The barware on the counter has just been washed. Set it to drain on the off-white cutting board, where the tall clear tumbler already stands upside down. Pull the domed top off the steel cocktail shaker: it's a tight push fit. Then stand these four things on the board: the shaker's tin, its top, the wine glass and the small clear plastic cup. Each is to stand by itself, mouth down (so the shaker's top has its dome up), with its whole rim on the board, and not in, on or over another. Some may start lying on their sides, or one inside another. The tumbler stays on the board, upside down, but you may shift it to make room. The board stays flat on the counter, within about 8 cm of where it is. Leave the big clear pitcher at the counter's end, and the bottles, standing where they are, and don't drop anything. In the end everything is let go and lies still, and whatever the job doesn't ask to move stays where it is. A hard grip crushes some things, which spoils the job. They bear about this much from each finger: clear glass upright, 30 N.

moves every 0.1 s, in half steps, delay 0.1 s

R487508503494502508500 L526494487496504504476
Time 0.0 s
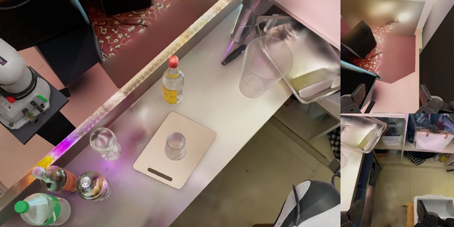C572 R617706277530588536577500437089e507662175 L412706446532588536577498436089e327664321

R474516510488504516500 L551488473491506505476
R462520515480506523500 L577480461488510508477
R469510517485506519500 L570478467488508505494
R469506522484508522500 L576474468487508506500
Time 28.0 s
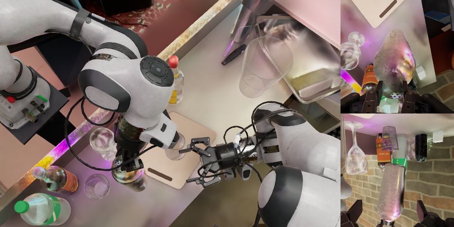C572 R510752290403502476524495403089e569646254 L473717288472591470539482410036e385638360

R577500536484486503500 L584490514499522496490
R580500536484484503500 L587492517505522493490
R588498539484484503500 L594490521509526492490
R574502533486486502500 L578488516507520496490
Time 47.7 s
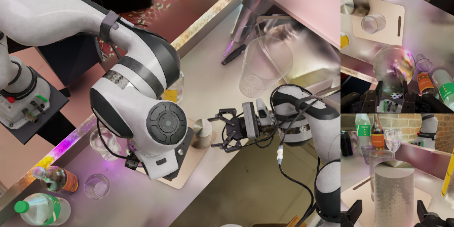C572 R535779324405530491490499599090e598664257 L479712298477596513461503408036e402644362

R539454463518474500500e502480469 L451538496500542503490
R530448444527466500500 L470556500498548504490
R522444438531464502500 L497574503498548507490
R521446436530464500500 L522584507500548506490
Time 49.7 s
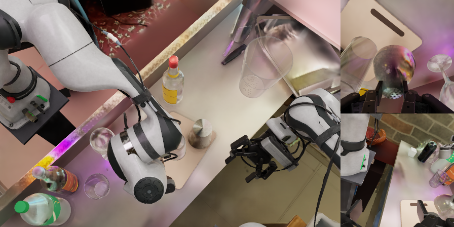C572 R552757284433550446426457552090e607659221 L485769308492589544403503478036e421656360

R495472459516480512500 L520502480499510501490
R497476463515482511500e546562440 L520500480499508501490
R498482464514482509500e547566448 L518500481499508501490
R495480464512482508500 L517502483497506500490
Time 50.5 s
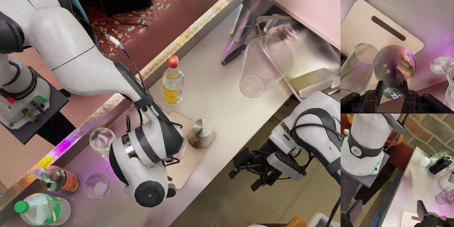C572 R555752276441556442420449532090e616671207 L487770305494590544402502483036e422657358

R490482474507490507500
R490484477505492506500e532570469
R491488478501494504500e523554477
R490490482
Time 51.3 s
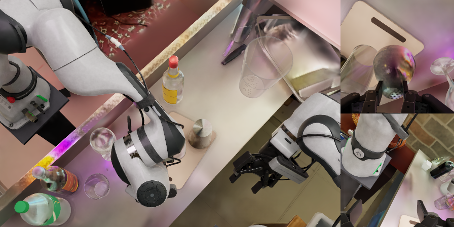C572 R554750273442557441420446527090e622682202 L488771305494590544402501482036e423658358

R495496491
R496496496
hold
hold
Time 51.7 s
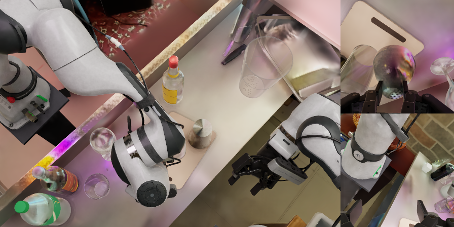C572 R554750272443556440420446526090e622683202 L488771305494590544402501482036e423658358

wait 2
L497512500501500501490
L497526500
L496538498
L494550500
L493558498
L495560497
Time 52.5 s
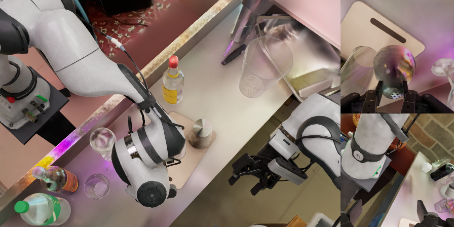C572 R554750272443556440420446526090e622683202 L488773305494590544401501484036e424659358

L495558497
L495552497
L495544497
L495534497
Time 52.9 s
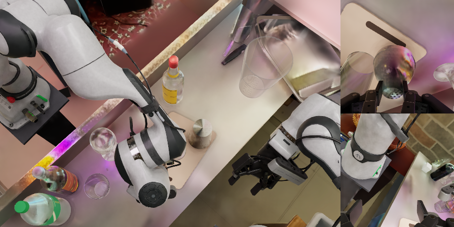C572 R554750272443556440420446526090e622683202 L488780305493590543401500484036e426661358

L495530497
L496530498
L496532498
L496536498
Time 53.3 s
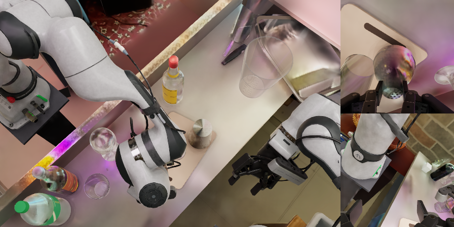C572 R554750272443556440420446526090e622683202 L488782305493590543401500484036e427663358

L493532498
L493528498
L493522498
L496518498
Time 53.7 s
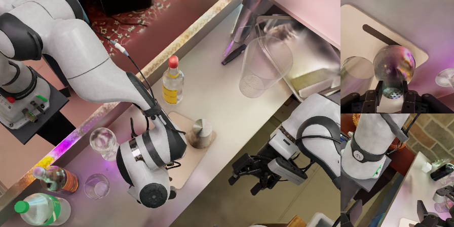C572 R554750272443556440420446526090e622683202 L488784305493590543401500484036e428664358

L496516498
L496516498
L496514498
L496512498
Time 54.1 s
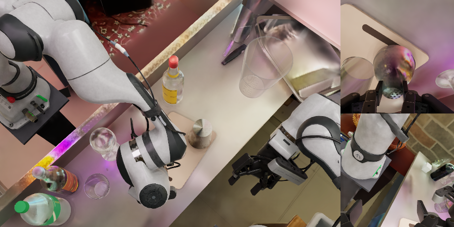C572 R554750272443556440420446526090e622683202 L487785305493590544401501483036e428664357

L497506500
L499506499
L499506499
L499506499
L499506499
L499506499
L499506499
L499506499
L499506499
L499506499
R500500500500500500460 L499506499499498501521
R500500500500500500460 L499506499499498501521
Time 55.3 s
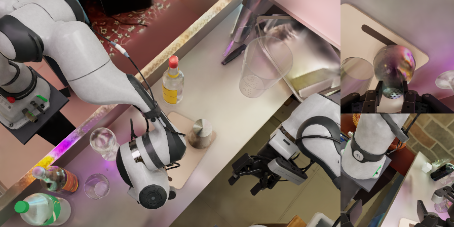C572 R554750272443556440420446526089e622683202 L487785305493589544401501483036e428664357

R500500500500500500460 L499506499499500501521
R500500500500500500460 L499506499499500501515
R500500500500500500471
R500500500500500500479 L500494500
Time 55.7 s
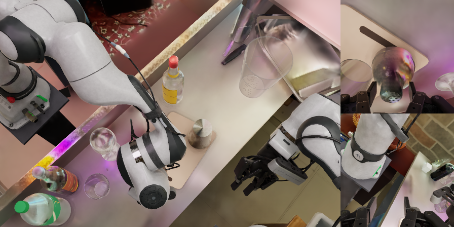C572 R554750272443556440420446526043e622683202 L487787305493590544402500482057e428665357

R500500500500500500491 L501490501
L501490501
L501490501
L501490501
L501490501
L501492501
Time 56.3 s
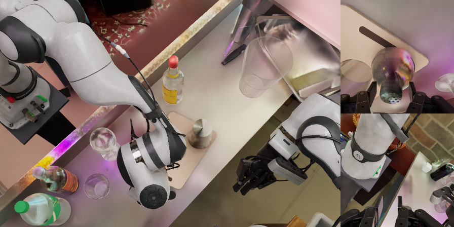C572 R554750272443556440420446526028e622683202 L487787305493590544402501482057e429665357

L499494501
L499496501
L496498501
L496500501
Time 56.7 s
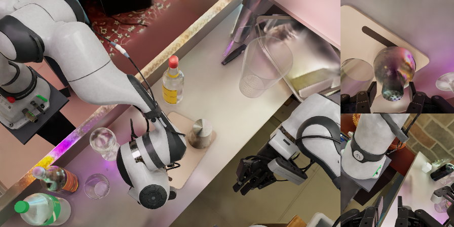C572 R554750272443556440420446526028e622683202 L487786305493590544402501482057e428664357

L496472493
L497444484
Re520550496 L497440484
Re526568493 L489426502495492510500
L479420521489486518500
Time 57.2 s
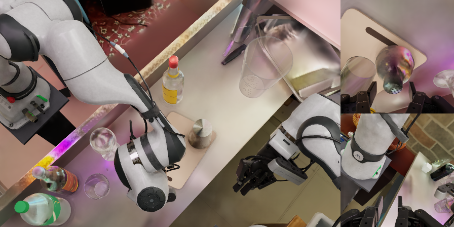C572 R553749272443556440420446526028e623684202 L487780303494590543402502482057e426662357

R501506504 L481436527486488518500
R502508506e528584499 L479440545485486519500
R504508504e524578503 L468446558482484522500
R502504506 L456448565480482523500
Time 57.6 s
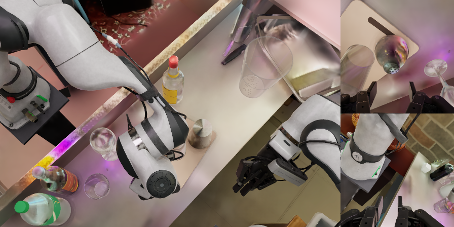C572 R553749271443556441420446526028e625692201 L486770306484592537403494475057e422657361

R474506507507492499500 L453444571480480523500
R450510507514484498500e515532535 L453440574480480523500
R432514504519476494500e511516549 L452440572480480520500
R413516502523474493500 L452438569480482520500
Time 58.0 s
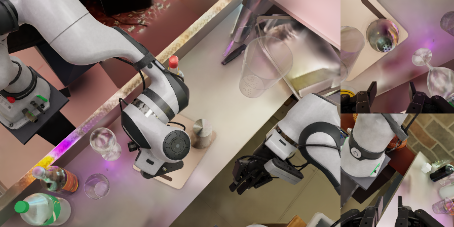C572 R550750272444558440420444521028e628701204 L481762316470592524408479466057e415651368

R405516501525472492500 L452438569480482520500
R408518499526472493500 L453438568480482520500
R409520497527474492500 L455438567479480521500
R412520497527474492500 L455436567479480521500
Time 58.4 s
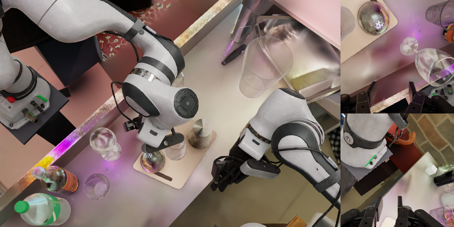C572 R536752274454565440417444502028e630704214 L475753327458590511416466459057e407646373

R415520498526474493500 L456438565478480520500
R415520498526474493500 L458436564478480520500
R415520498526472493500 L459436563476480518500
R415522498527472492500 L461436561478480517500
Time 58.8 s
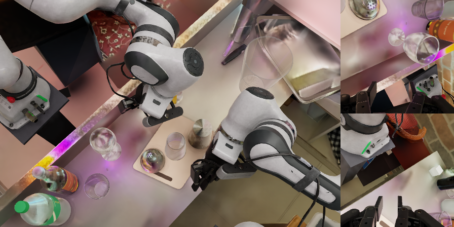C572 R522753274462573443418446484028e629703227 L469744337448585496425452454057e400642375

R416522499527472492500 L462436563478480517500
R416524499527472492500 L462434563476480518500
R421524501526474490500 L464434562476480518500
R422526502528474489500 L466432562475480517500
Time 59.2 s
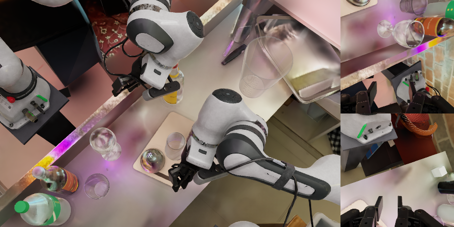C572 R507755274470580448421448466028e626703242 L463736348440578482436440452057e395640375

R425528505529472488500 L469430559475478517500
R429530507531472486500e435422590 L472428559475478517500
R430532511532472485500e425412588 L474426558475478517500
R430530517534472484500 L475426559474478515500
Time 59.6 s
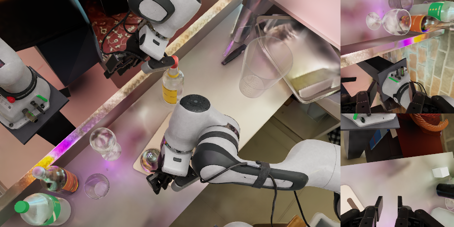C572 R493757273476585454427453451028e620701257 L457727358435569468449429451057e393640378

R432528523534472484500 L477428558474478515500
R430528527534472484500 L476426561474478515500
R429528531535472482500 L476426561472478517500
R430528533535472482500 L479428561472478517500
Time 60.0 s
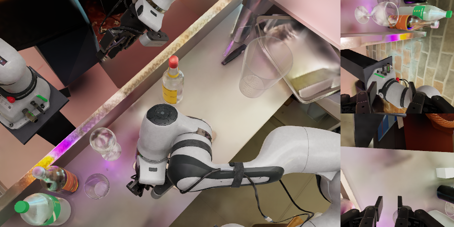C572 R480759272482591462434460436028e609697270 L452718368433558453463419454057e392640381

R426528534536472484500 L490448541480486510500
R421530535536470484500 L503470521484492503500
R426528537536472487500 L512484505487498501500
R424526538536472487500 L513490497490500501500
